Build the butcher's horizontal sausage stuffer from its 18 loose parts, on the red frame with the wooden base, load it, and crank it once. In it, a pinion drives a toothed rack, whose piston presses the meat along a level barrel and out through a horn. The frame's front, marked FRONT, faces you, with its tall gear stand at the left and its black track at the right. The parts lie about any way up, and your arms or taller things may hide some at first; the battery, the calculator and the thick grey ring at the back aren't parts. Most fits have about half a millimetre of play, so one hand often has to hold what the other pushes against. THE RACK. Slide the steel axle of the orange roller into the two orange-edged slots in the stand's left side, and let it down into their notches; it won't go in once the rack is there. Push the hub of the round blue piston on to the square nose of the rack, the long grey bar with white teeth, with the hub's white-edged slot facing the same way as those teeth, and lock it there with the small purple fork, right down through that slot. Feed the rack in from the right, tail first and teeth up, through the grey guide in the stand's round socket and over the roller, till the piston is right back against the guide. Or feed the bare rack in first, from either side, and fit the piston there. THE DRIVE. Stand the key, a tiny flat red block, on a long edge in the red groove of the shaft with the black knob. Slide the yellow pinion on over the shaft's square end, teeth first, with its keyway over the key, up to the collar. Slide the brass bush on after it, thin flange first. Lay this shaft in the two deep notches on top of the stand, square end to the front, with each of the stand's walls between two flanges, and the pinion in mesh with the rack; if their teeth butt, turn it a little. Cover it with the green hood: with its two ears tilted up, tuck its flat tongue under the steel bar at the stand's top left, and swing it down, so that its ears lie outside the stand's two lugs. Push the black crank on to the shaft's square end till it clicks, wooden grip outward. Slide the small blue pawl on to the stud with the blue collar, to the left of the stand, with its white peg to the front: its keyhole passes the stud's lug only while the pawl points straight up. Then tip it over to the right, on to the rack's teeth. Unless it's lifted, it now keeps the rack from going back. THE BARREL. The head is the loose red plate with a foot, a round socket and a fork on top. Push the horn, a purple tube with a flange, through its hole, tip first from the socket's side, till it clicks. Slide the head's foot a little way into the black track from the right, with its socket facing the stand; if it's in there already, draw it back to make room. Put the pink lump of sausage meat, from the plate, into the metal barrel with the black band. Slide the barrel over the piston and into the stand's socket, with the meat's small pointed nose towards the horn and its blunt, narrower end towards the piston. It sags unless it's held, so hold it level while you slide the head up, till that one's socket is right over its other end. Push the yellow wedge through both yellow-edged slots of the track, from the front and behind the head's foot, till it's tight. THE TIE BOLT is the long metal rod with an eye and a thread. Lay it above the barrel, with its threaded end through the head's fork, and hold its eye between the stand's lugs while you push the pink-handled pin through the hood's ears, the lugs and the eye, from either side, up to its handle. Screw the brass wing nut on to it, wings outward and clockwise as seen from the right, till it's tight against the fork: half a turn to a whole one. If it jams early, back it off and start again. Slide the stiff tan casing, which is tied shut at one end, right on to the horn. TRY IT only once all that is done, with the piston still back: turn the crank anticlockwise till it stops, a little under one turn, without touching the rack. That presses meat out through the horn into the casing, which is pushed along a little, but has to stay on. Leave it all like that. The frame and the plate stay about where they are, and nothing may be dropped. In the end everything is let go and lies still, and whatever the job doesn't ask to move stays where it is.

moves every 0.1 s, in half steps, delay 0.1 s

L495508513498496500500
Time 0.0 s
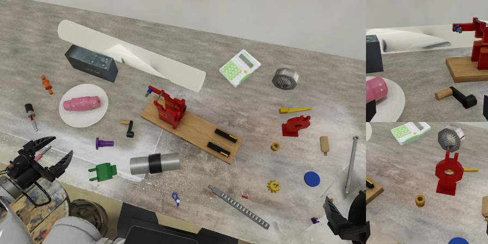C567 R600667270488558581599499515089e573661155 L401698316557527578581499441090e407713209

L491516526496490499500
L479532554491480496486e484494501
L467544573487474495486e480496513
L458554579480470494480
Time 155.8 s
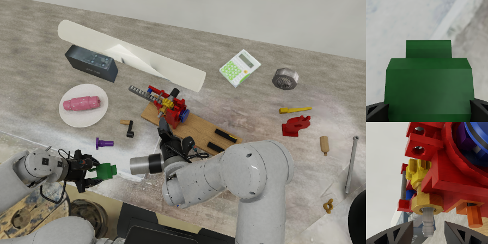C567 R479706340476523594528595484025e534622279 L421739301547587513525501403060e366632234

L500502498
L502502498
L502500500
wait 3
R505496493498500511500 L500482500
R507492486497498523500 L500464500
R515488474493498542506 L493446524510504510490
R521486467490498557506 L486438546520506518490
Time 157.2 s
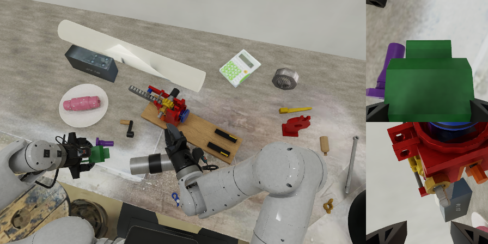C567 R483701330460512591471592475035e554628279 L416721316526592531514528405060e368629230

R527488474480496566508 L501426600540522532490e496502536
R527490474479494564505 L503428598538522533490e497500544
R524490476477494562507 L508430594536526533490
R524492478475494563505e584558455 L514430593534526532490
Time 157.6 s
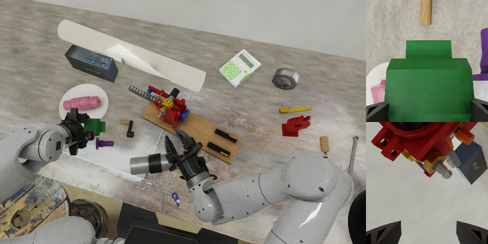C567 R487697324451503587434563460044e572638274 L416706337510584554489555417060e367631237

R520488479475492563508e583558449 L520426590533528528490
R525490484473494563506 L525426589530530526490
R519488486472492561508 L529424586530532526490
R518490488470490560506 L536426582528532525490
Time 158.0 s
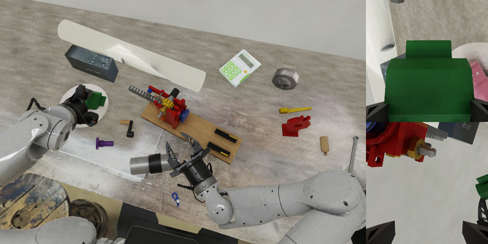C567 R491695320445496584417518447053e586647266 L419690356506570571459567438060e366637248

R518492490470490558508 L541424577526534525490
R519494492471490555505e538534457 L551422575526536523490
R515496495472490551507e534538458 L558422569525538519490
R518494500474494549505 L569422565523540511490
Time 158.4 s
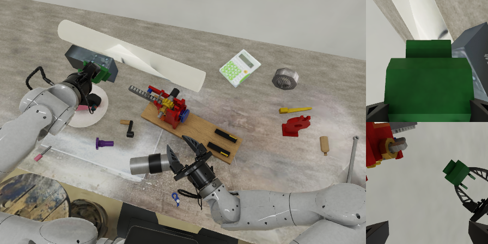C567 R493693317440491580423476440061e592651259 L425675370510559580433564462060e366653260

R514496499475492544506 L576404559524542515490
R510500498474492540500e527538455 L577398553522542518490
R513498501474492542506e530552442 L585400541522546518490
R513496503473492543505 L587402534520548518490
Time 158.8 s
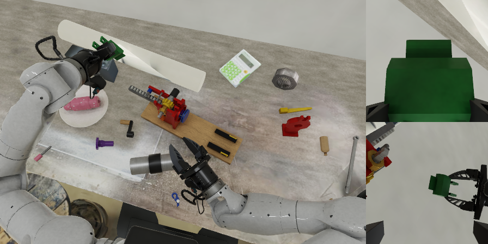C567 R495693316439487578441441444069e596657252 L440661382528551581418557493060e376670278

R516498507473492543507 L593410523518550519490e566484576
R513498505473492543505e514544452 L599412513516550517490e567472571
R514502507469492544507e511540457 L606422497514554517490
R512502508467490546505 L608426489513556520490
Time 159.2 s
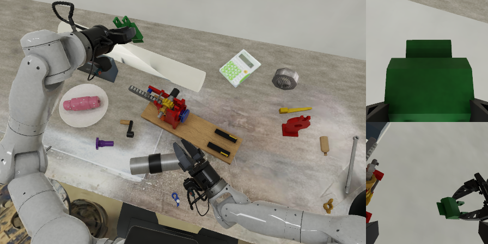C567 R496692316438483576473413459078e601666242 L461643386553548570416540536060e389665294

R510504510466490548508 L604440477510554518490
R510506510464490549506 L588446471511554524490e491296469
R511506512462490551506 L581454458512558526490e517302466
R511508514460490552500 L581462448510562528490e548324475
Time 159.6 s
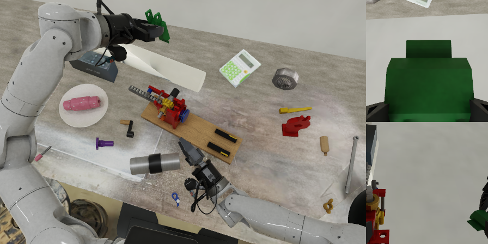C567 R497693318438482576505402480086e601671237 L480637382568550554428532562060e391646296

R507512515458490552500 L579478438509566533490e567360487
R508512517458490552500 L578492428509568533490e582390501
R506514517458492550500 L580522415506574538490e590414507
R506516519458492550500 L578548405507576540490e599430511
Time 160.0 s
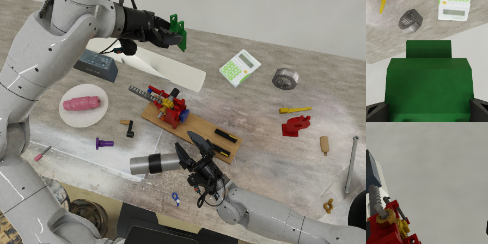C567 R499695320439481577543411513089e601673236 L495634373576557531450520584060e398626295

R502518518458492552500 L565582404505578542490e595448514
R504522520458494550500 L548600410505574542490e591466515
R502524520456496551500 L522610434507560540490
R503524522456498551500 L506610452507550533490
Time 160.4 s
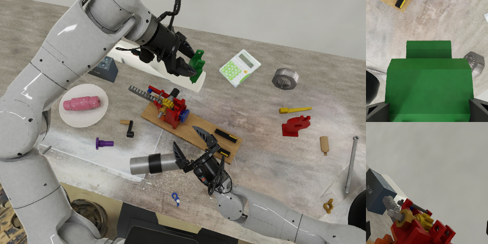C567 R500700325442484580573447543089e600676237 L508650354564576494500508600060e416616298

R499526523457498548500 L485616468507546533490
R501528522461500547500 L471618482509542533490
R501520516471502535500 L457612499513536532490
R500516510480502523500 L444606508515534532490
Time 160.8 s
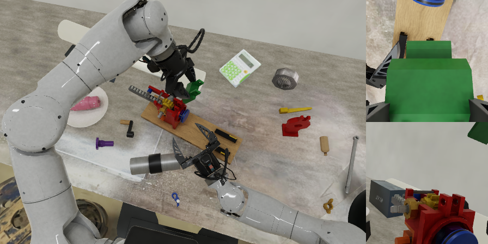C567 R500705329446490583584490553089e598678239 L504673349540590483531504595060e425618301

R499506506490500512500 L433590523517526531490
R500504502 L427576532517520531490
L443548531515512523490e511486494
L460530523512506516490e510482490
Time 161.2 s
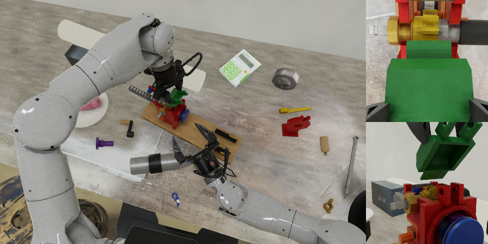C567 R500707330447491584584500553089e598679240 L491690354518598489548501588060e427619302

L478506513508502508490
L493498506
hold
hold
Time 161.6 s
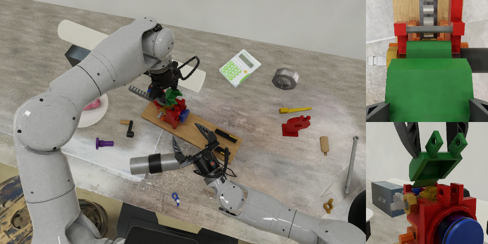C567 R500706330447491584585500553089e598679240 L487693356512599493549500587060e428617301

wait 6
L498508500
L496514501498500498490
L497512497
L497508497
L500504498
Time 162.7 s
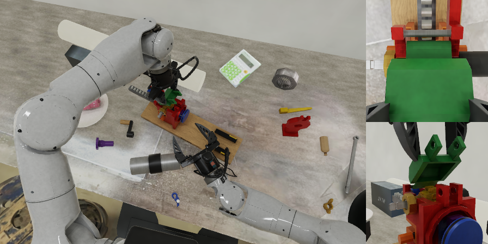C567 R500707330447491584585500553089e598679240 L486694357513599493549500587060e428618301

L500504498
L500504498
L499504496
L499504496
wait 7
L498502502
L495502505
L493504508503500503490
L493508506506500507490
